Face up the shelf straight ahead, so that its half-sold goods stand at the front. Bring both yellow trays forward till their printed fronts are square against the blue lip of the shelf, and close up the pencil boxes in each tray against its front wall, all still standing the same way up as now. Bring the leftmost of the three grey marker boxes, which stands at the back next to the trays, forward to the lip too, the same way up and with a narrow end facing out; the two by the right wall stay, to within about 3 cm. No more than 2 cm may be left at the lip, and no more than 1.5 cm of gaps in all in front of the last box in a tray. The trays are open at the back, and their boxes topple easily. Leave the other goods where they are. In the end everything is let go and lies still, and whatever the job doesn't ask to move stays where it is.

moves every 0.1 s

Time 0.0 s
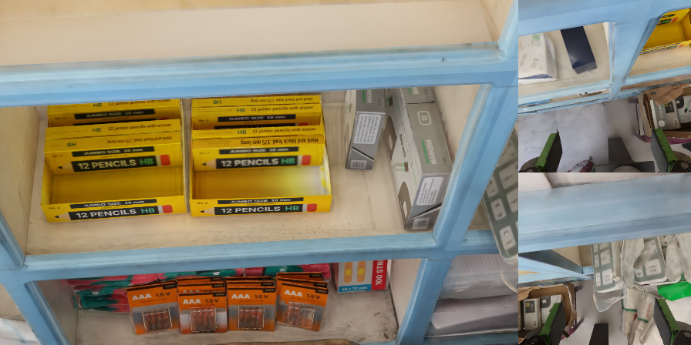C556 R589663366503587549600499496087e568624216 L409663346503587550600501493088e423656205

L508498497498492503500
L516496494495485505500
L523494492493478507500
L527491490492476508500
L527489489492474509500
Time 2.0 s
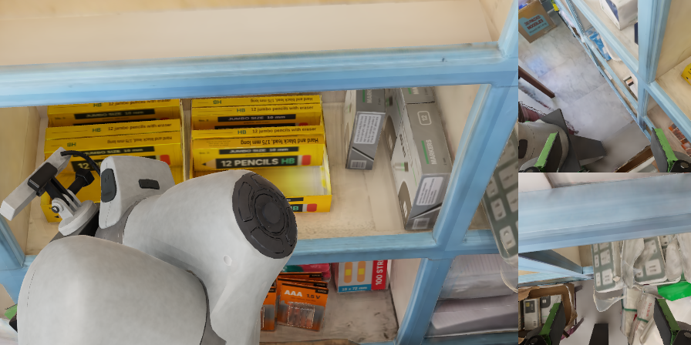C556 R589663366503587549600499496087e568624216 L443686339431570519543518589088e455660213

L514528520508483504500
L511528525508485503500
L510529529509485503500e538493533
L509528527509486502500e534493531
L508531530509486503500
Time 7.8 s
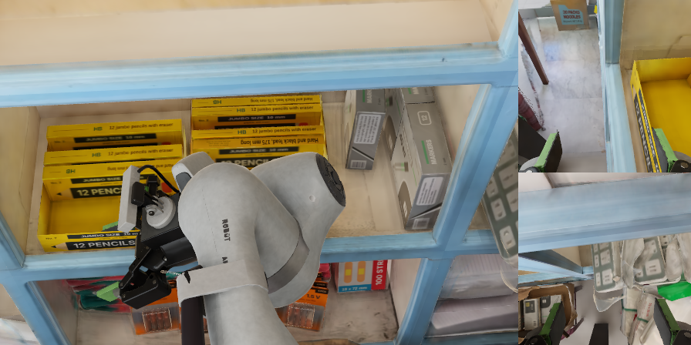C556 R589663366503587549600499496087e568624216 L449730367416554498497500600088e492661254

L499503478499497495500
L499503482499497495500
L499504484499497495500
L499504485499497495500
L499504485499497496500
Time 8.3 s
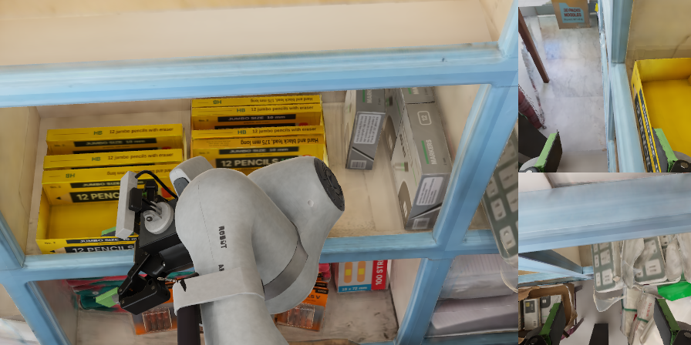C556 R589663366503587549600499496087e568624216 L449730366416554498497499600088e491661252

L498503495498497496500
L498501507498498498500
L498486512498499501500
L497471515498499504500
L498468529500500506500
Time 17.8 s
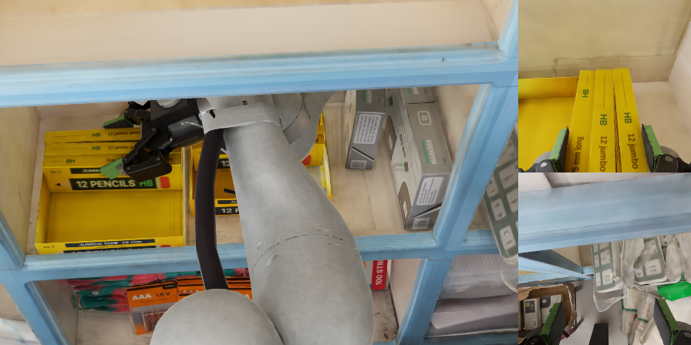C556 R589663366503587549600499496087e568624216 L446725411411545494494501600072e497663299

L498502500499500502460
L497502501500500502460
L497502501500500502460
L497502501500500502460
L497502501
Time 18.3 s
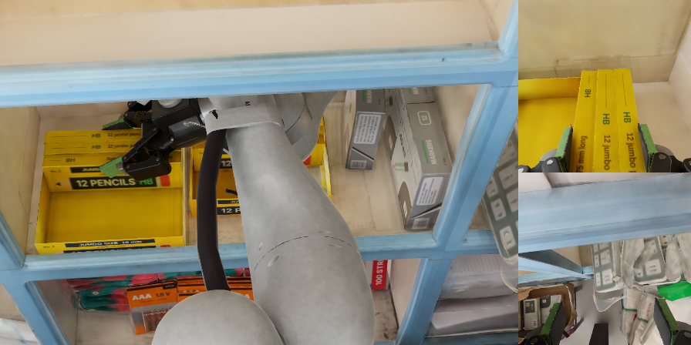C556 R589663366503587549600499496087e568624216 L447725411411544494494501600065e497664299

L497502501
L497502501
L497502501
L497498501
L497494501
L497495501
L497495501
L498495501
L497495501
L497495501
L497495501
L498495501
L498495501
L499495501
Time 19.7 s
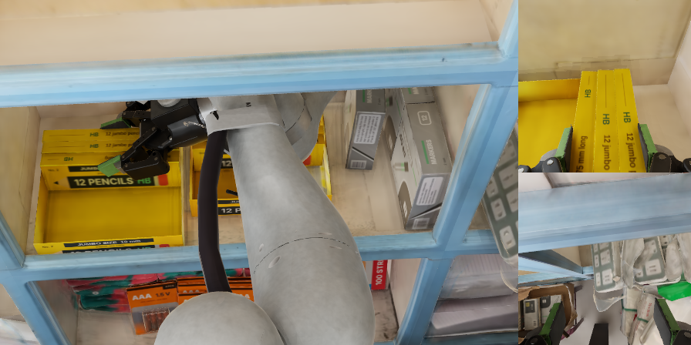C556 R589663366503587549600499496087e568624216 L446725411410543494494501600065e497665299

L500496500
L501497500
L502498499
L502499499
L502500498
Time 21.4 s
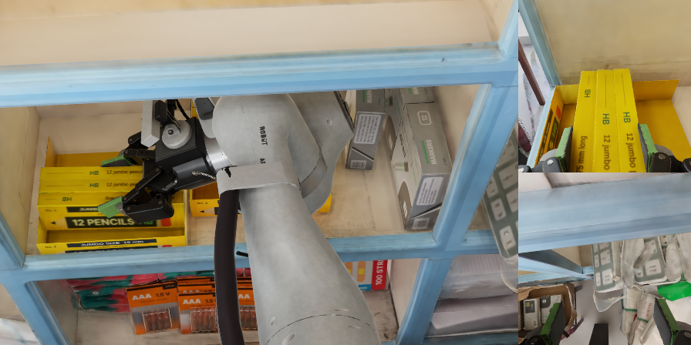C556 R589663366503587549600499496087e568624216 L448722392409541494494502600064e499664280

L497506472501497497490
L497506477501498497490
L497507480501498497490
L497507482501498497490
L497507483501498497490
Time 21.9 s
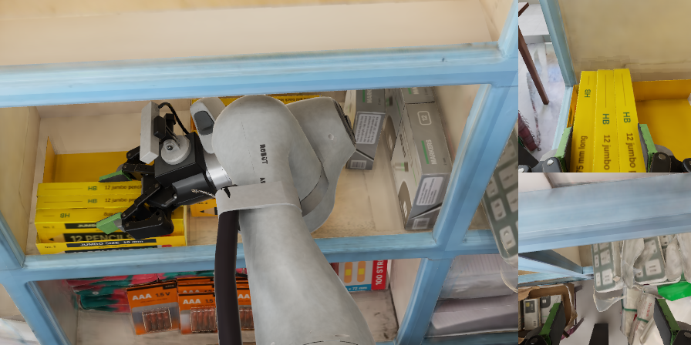C556 R589663366503587549600499496087e568624216 L449722386409541493493502600064e498664274

L497510486501498497490
L496512488501498497490
L496511490501498498490
L496511491501498498490
L497510492501498498490
L497510492501498498490
L497510492501498498490
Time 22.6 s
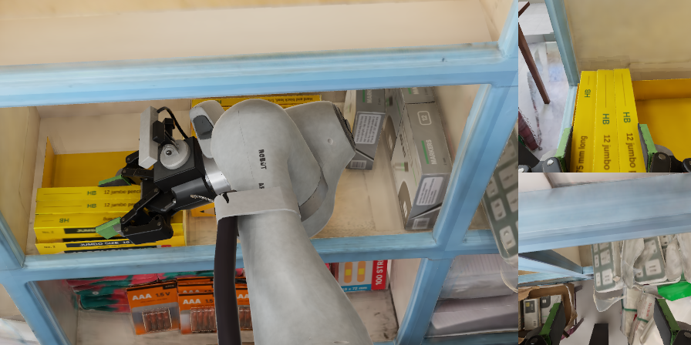C556 R589663366503587549600499496087e568624216 L449722384409542493493502600064e498664273

L497510492501498498490
L497509493
L499507495
L499507495
L499506496
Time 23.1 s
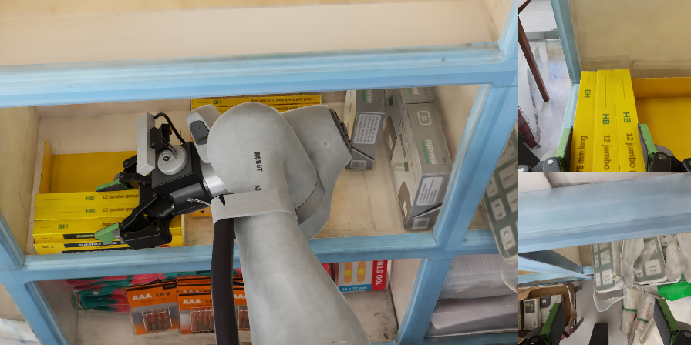C556 R589663366503587549600499496087e568624216 L448724383410542492492500600064e498664273

L499504497
L499503497
L499503497
L499503497
L499503497
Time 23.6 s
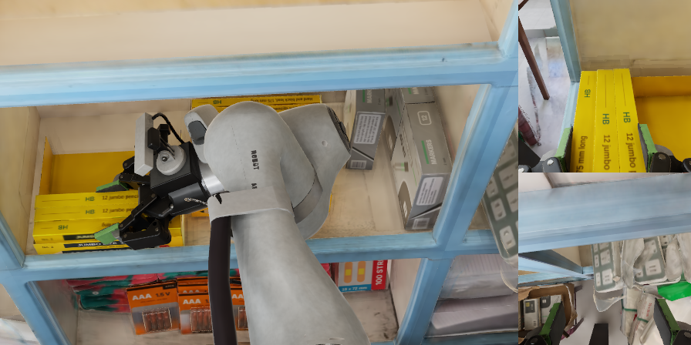C556 R589663366503587549600499496087e568624216 L448724383410543492492500600064e498662273

L499503497499500500524
L499503497499500500524
L499503497499500500523
L500503497499500500519
L503500501500500500506
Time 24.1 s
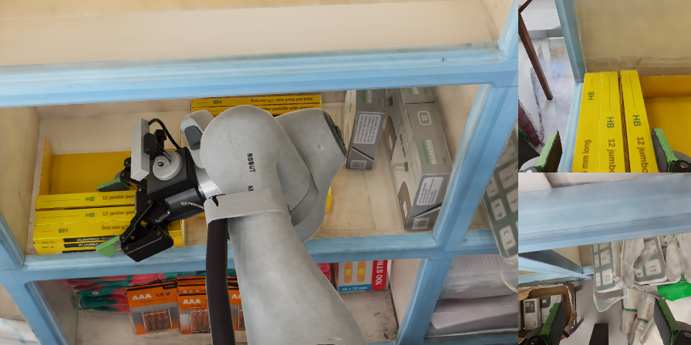C556 R589663366503587549600499496087e568624216 L447726381410543491491502600087e497662273

L504498504
L503497505
L503497505
L503497505
L502497505
L501498505
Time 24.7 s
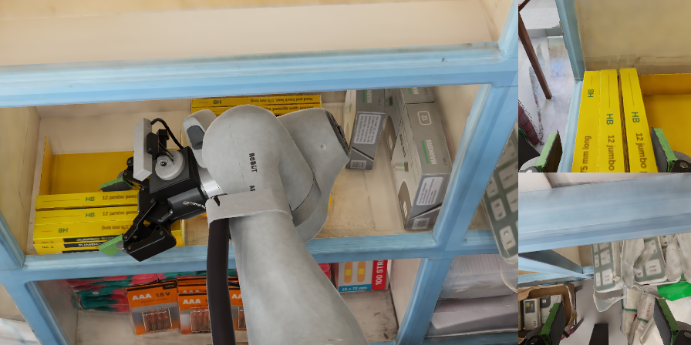C556 R589663366503587549600499496087e568624216 L448725382411544492491501600087e497661272

L500498503
L501489503500501501500
L502480503500502501500
L512478505500510501500
L523479505499517501500
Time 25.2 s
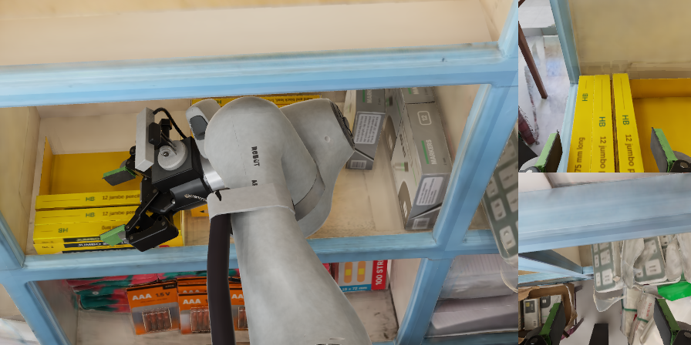C556 R589663366503587549600499496087e568624216 L450721384411545496495499600087e497661271

L532484505498524500500
L536487504498527501500
L534489503498528501500e487497451
L531490503497528501500
L529490504497528501500
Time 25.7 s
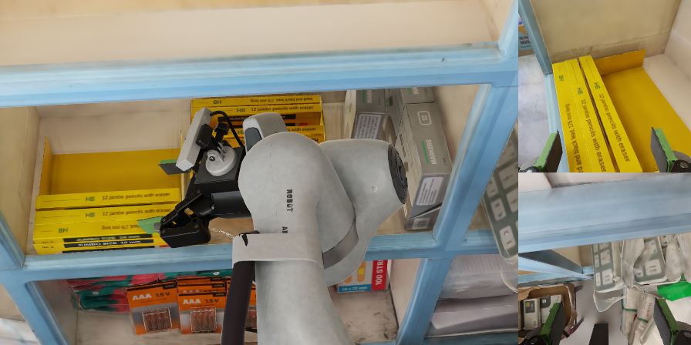C556 R589663366503587549600499496087e568624216 L467717387414545525527498596087e493660257

L528489506497528501500
L528489506498528501500
L528489506498528501500
L529490505498528502500
L530490505497528502500
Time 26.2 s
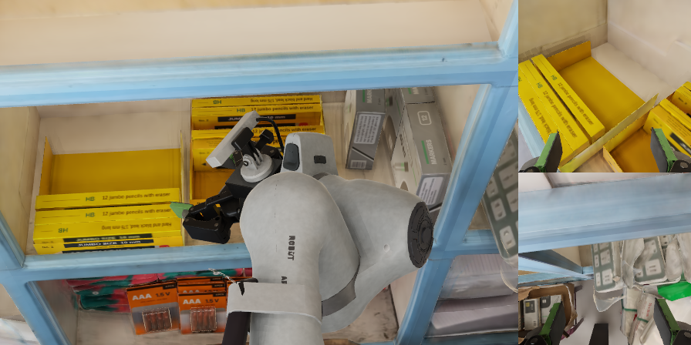C556 R589663366503587549600499496087e568624216 L480714391426545550555497583087e488659246

L532490505497528502500
L533490505497528502500e483491476
L534489505498528502500e485490480
L536489505498527502500
L537489505498527502500
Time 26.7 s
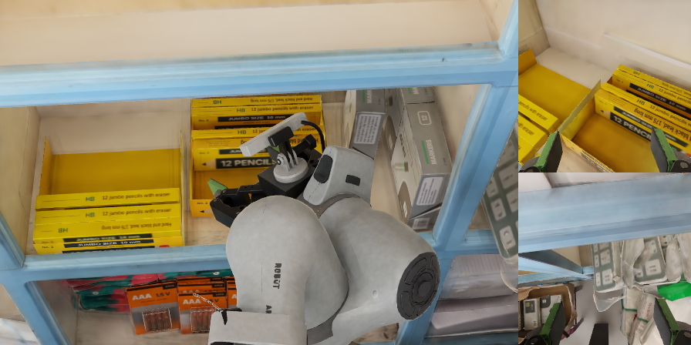C556 R589663366503587549600499496087e568624216 L498709394450544575582497557087e484657239

L539489505498527503500
L540489505498527503500
L540489504499527503500
L527493501498520503500
L526493501498519503500
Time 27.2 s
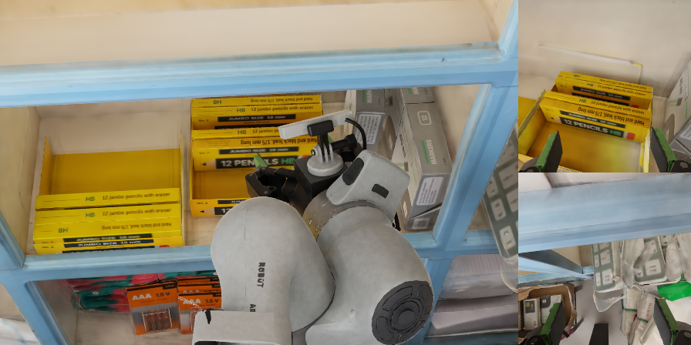C556 R589663366503587549600499496087e568624216 L514704398475542587596496529087e482653239

L530492502499521504500
L525494502499518504500
L528494504499519504500
L532494507499520504500
L526496507498517504500
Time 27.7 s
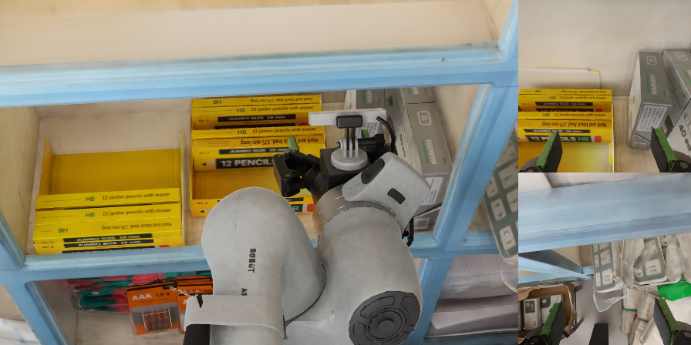C556 R589663366503587549600499496087e568624216 L526700399495539592600498506087e482649242

L526499513498516503472
L530500518498516503472
L531501527498514503472
L529503532498511503487
L524503532497508503500
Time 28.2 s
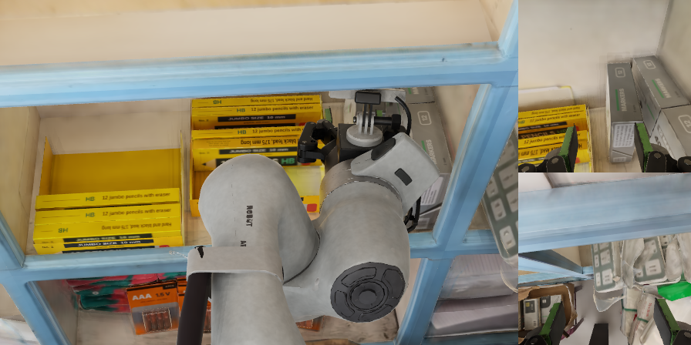C556 R589663366503587549600499496087e568624216 L534698407507539592600499492059e485644252

L521503528498507502500
L518504521498506502500
L515504516498505502500
L513505511498504502500
L512505509498504502500
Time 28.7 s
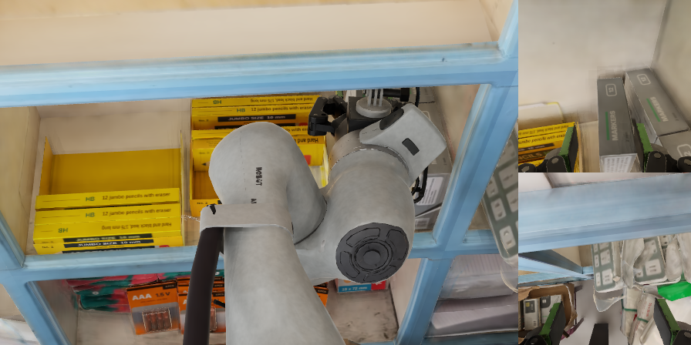C556 R589663366503587549600499496087e568624216 L538697415510539592599499490059e489643261

L511505508498504503500
L510505508498504503500
L510505508498504503500
L509505507498503502500
L508505504498503502500
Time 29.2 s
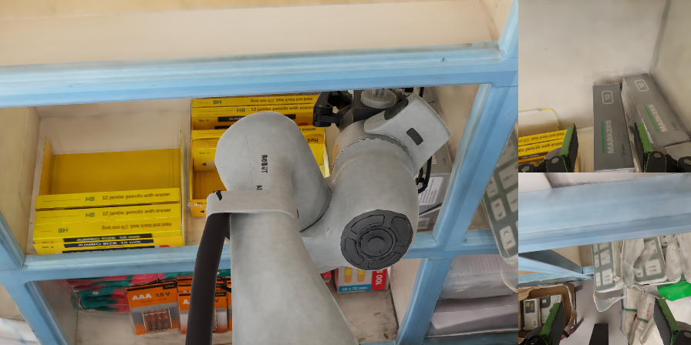C556 R589663366503587549600499496087e568624216 L540698418510539591599499489059e490643264

L507505502498503502500
L506505499498503502500
L506505498498503503500
L505505498498503503500
L505506498498503503500
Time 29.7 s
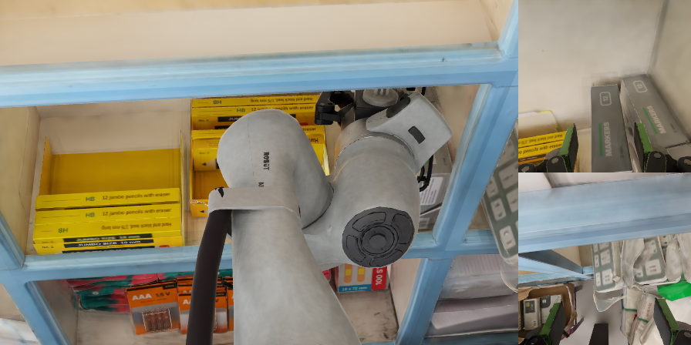C556 R589663366503587549600499496087e568624216 L540698419511539591599499489059e490643265

L504505499499503502500
L503503500
hold
hold
hold
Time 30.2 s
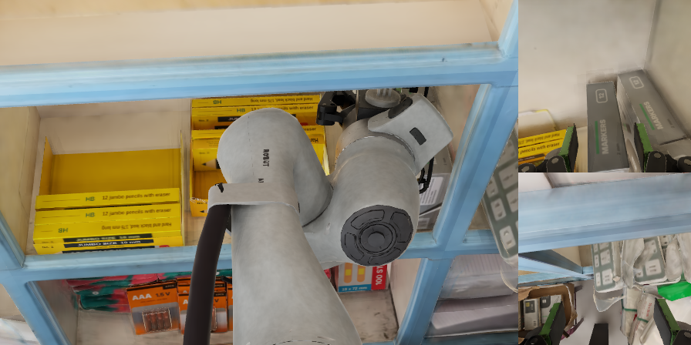C556 R589663366503587549600499496087e568624216 L542699418512541591599501486059e490642267

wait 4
L499504502498499500500
L499509504497499500500
L499513506495499500500
L500514507494498500500
L500514507493498501500
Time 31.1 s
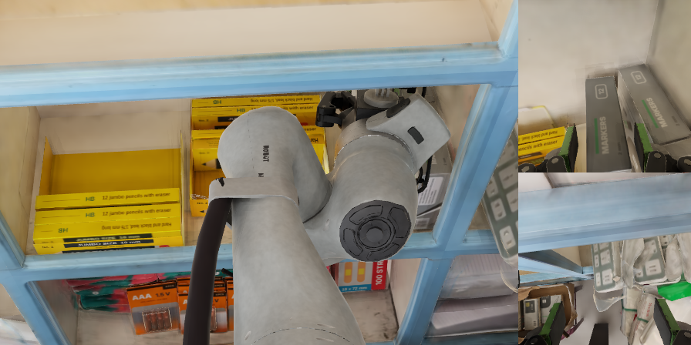C556 R589663366503587549600499496087e568624216 L542702419512543590599501486059e490641269

L501512506493498501500
L501510504494499501500
L500507502496499501500
L499504500497499501500
L499503499
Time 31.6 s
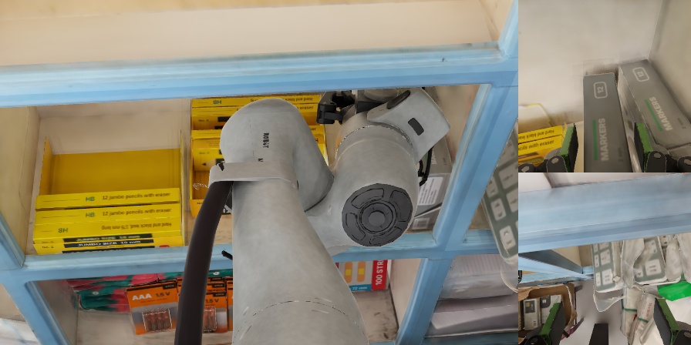C556 R589663366503587549600499496087e568624216 L542705422512547587599501486059e489639273

L499503498
L499503498498498501460
L499503499498498501460
L499502499499499500460
L500501499499499500460
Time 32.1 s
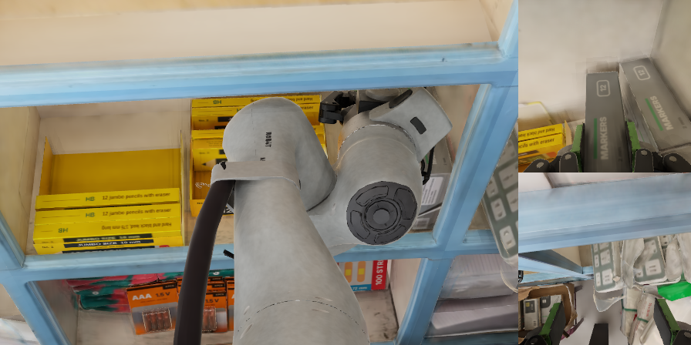C556 R589663366503587549600499496087e568624216 L542705421511548587599501487042e489639273

L499501499500500500460
L499501499500500500460
L499501499500500500460
L499501499
L499501499
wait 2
L500497495
L500492492
L500492492
L500492492
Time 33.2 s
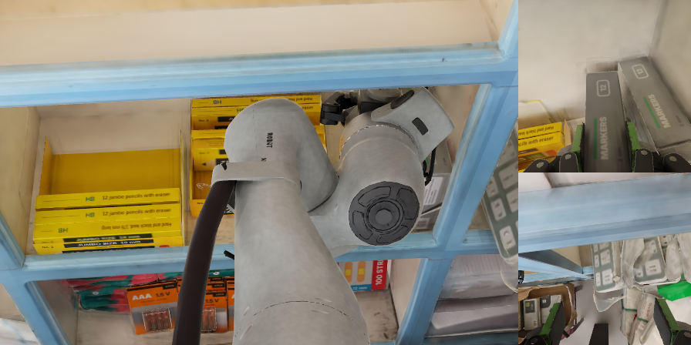C556 R589663366503587549600499496087e568624216 L543705421511549587599501487042e489638273

L498492494
L497492496
L496492498
L496492498
L497492499
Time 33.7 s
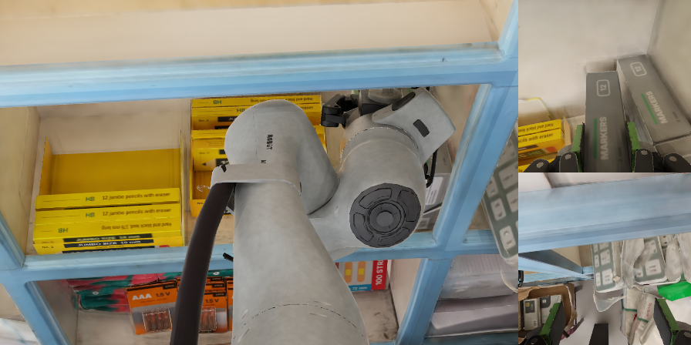C556 R589663366503587549600499496087e568624216 L542705420511549586599501487042e488638272

L498493499
L499495500
L500498501
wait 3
L496500488
L492500475
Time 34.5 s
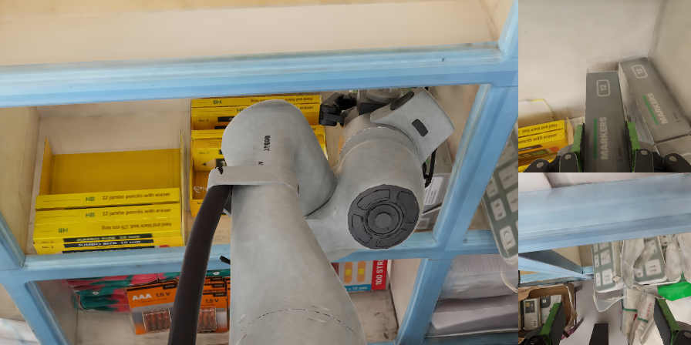C556 R589663366503587549600499496087e568624216 L541703418510548587599501487042e487637269

L490500461500499500490
L489500452500498499490
L492500448500494498490
L494500449500491497490
L496498464501492497490
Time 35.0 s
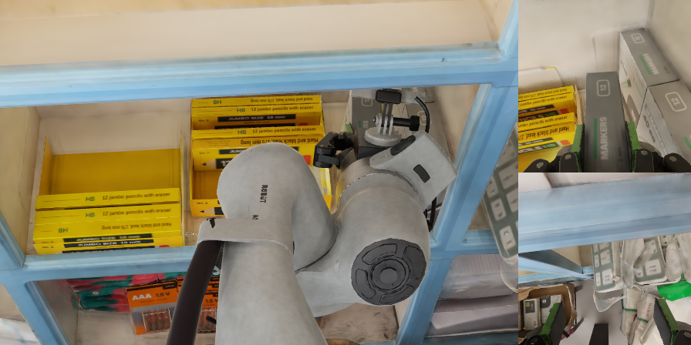C556 R589663366503587549600499496087e568624216 L539704401507551586599503490042e482636255

L498496471503492497490
L498495479504491498490
L498494483505490498490
L500494484506491498490
L501494490507493498490
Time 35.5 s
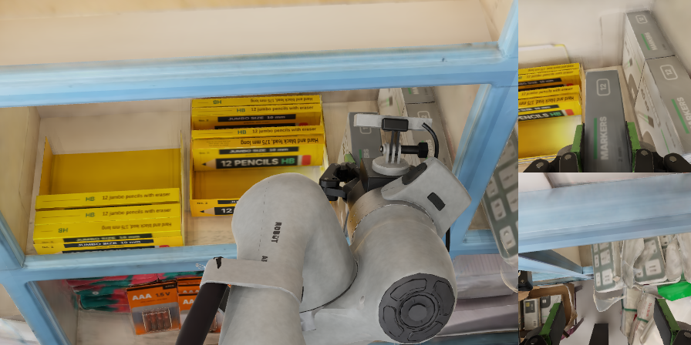C556 R589663366503587549600499496087e568624216 L538704391501553585600502498042e478636247

L501495493507495499490
L502496493506496499490
L502497491506497498490
L502498491505497498490
L502501493505498498490
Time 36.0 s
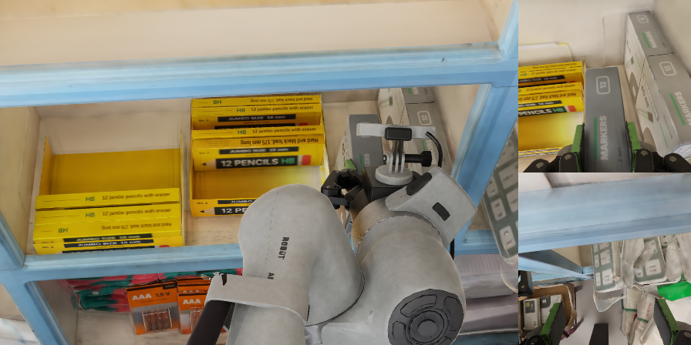C556 R589663366503587549600499496087e568624216 L538704389499552585600503499042e477638244

L502504495505498498490
L502507497505497498490
L502507498505497498490
L502506498505498498490
L502504499505498498490
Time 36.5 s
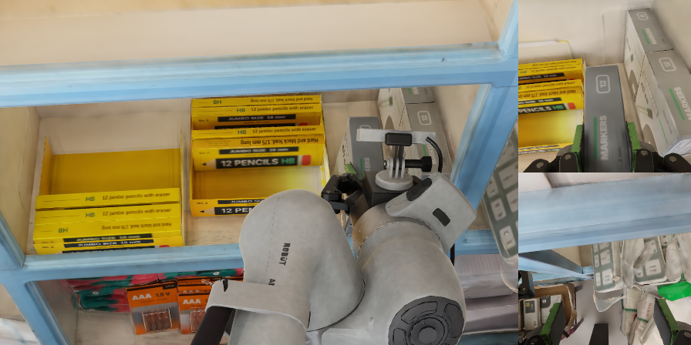C556 R589663366503587549600499496087e568624216 L538705388499552585600503499042e477638243

L502504499505498498490
L502504499505498498490
L502504499505498498490
L502504499505498499490
L502504500504498499490
